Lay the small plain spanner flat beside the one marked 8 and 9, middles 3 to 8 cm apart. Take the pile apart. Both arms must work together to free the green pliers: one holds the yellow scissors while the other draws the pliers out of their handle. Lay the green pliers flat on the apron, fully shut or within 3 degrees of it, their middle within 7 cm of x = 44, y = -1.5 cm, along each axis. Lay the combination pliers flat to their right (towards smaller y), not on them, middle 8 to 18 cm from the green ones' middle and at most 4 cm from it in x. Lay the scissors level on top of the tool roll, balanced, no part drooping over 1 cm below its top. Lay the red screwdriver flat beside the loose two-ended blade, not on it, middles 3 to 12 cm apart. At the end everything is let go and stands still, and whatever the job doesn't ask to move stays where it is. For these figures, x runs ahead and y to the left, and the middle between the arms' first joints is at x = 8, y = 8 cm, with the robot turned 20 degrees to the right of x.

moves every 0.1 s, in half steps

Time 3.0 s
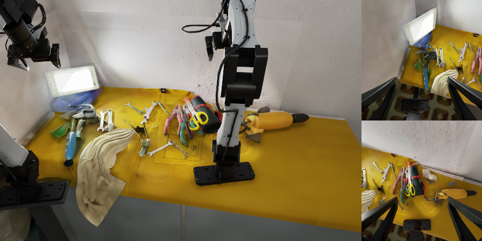C538 R537595463494588546599501512098 L386594445495588547599499513098

R476516507498494500493
R451532515495488497493
R456530512495490497500
R453534518495492497489
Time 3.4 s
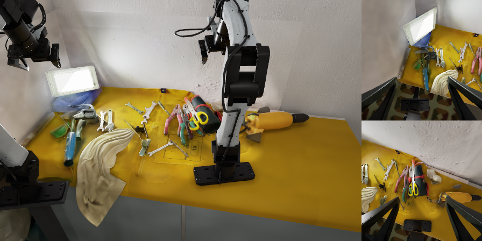C538 R530598464491589544598500520090 L386594445495588547599499513098

R450538521495494497489
R435548524493490496494
R450540521495492497500
R454538522495494497489
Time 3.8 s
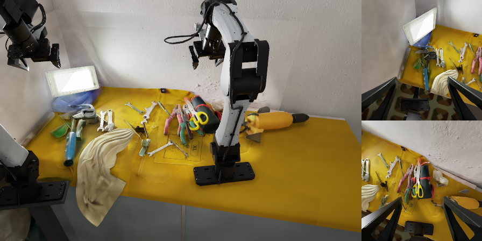C538 R521604467489591540596500527079 L386594445495588547599499513098

R449540523497492495489
R432548525495488495494
R448542521495492497500
R449540523495494497489
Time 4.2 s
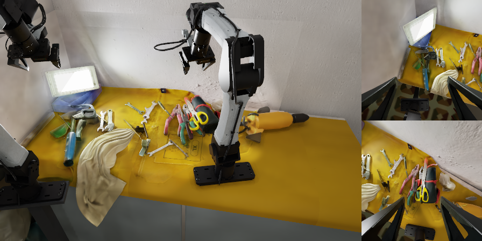C538 R511611470488593536594499534068 L386594445495588547599499513098

R447540523495492495489
R433546523493488494494
R446540518495490497500
R448538521495492497488
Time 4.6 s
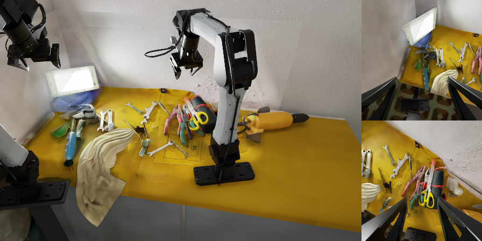C538 R502617473487594531591499541058 L386594445495588547599499513098

R444534522497490497488
R431542523495486495494
R444532522497490497500
R445528524499490498489
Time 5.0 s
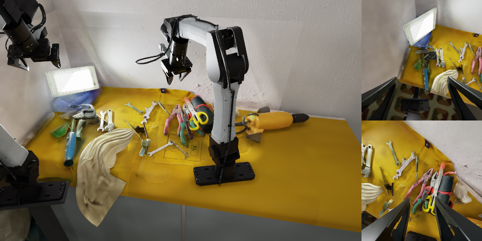C538 R492625475487596526587499548046 L386594445495588547599499513098

R441524525500490498489
R428532528499486498494
R442530521497490497500
R444532520497490497500
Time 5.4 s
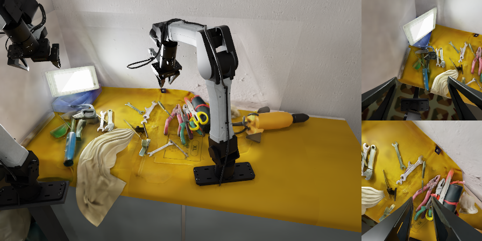C538 R483631479486596523584499554038 L386594445495588547599499513098

R442532519497488497500
R427536522495484497500
R441532517495486497500
R441536515493486496500
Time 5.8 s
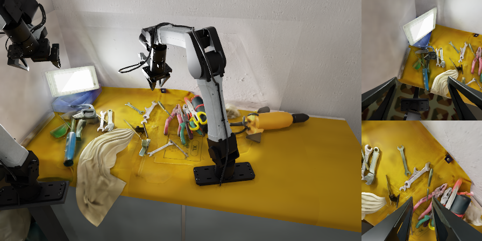C538 R473636483486597520580499560038 L386594445495588547599499513098

R441536513493484494500
R428540516493480494500
R446538504491482494500
R451546501489482493500
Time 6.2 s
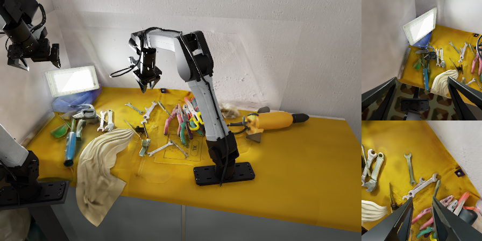C538 R462642487486597518575498566038 L386594445495588547599499513098

R452546501487484493500
R445546506489482495500
R449548498487482493500
R465546490487488493500
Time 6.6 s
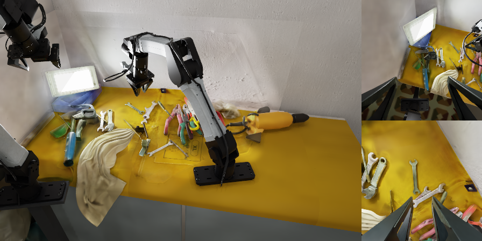C538 R454648490486598515571499571038 L386594445495588547599499513098

R476538490489492493500
R484532490491496496500
R485528492493496496500
R486526491493496496500
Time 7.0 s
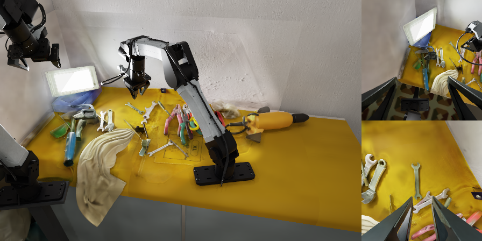C538 R451652491487598514570500572038 L386594445495588547599499513098

R486526491495498497500
R486526489495498497500
R486526489495498497500
R487526493495498497500
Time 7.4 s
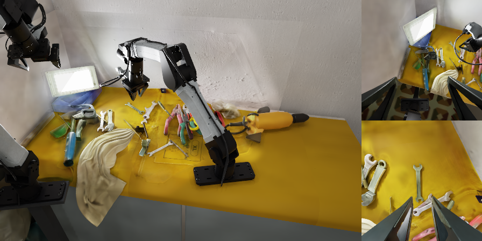C538 R449654491487598513569500573038 L386594445495588547599499513098

R489522495
R493516494
R496512491
R498510489
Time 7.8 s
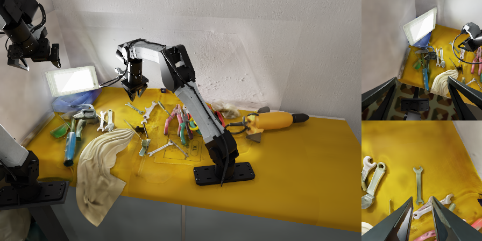C538 R448655492487598513569500573038 L386594445495588547599499513098

R499510487495500497500
R499512487495500497500
R498510489495500497500
R500510492
R501506494
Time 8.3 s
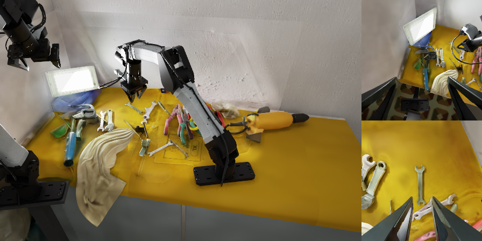C538 R448656491488599512568500573038 L386594445495588547599499513098

R503502497
hold
hold
R498518500500500500491
R496534499500500500491
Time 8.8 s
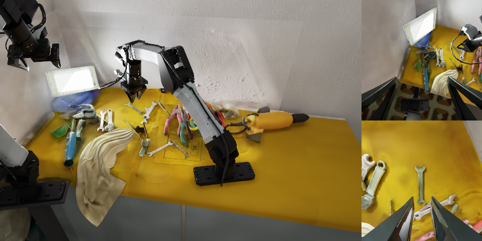C538 R448657490488599511569500573032 L386594445495588547599499513098

R497538497500500500495
R494538501
R489532504
R488528506
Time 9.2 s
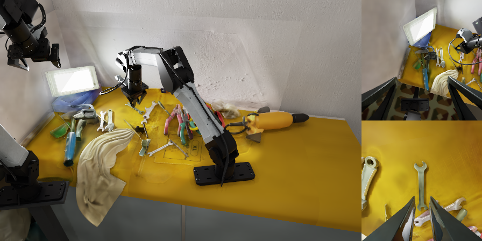C538 R448663490489599510569501573030 L386594445495588547599499513098

R488524506
R490522506
R493524504
R495530503
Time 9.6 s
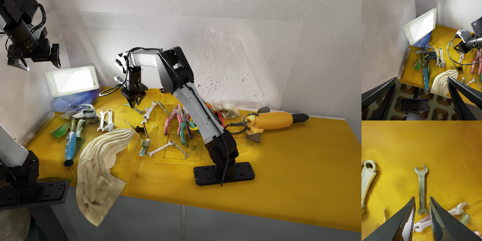C538 R447665490487599511569500573030 L386594445495588547599499513098

R498534501
R498530501
R498522501
R498514501
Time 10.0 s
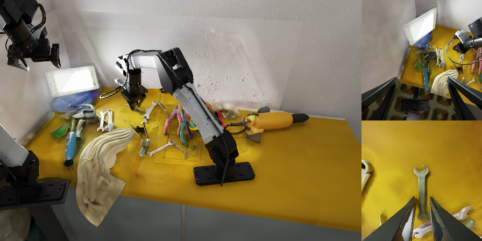C538 R447667490488599511569500573030 L386594445495588547599499513098

R498512501
R498510500
R498510500
R500510500
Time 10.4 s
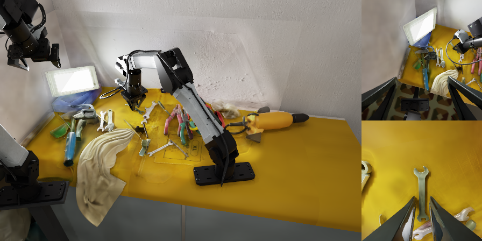C538 R447668491487599511569500573030 L386594445495588547599499513098

R500508498
R500508500
R500508498
R500508498
R500508498
R500508498
R500508498
R500508498
R500508498
R500508498
R500508498498500500471
R502508499499500498471
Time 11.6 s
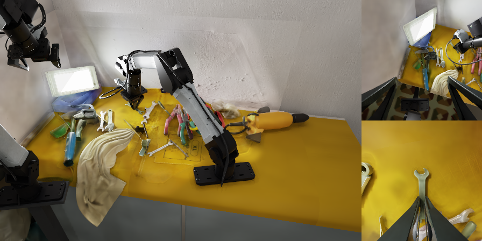C538 R446668491487598512569500573011 L386594445495588547599499513098

R505508497497500497489
R505508495497500497491
R505506495497500497491
R505506495497500497491
R505480495
R505454495
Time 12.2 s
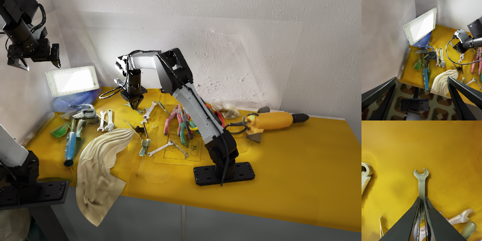C538 R446668491487598512569500573011 L386594445495588547599499513098

R520426474499488498491
R534398451500476500491
R545386432501466502491
R542374426505460505491
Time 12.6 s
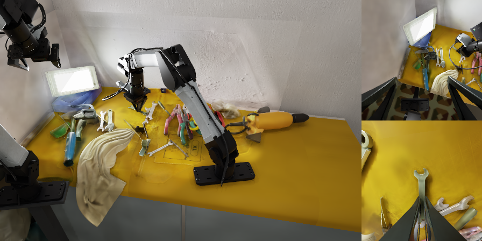C538 R453665483492600504562502578010 L386594445495588547599499513098

R525376446511462513491
R517394446513458515491
R520414441513454515491
R513430454511462513491
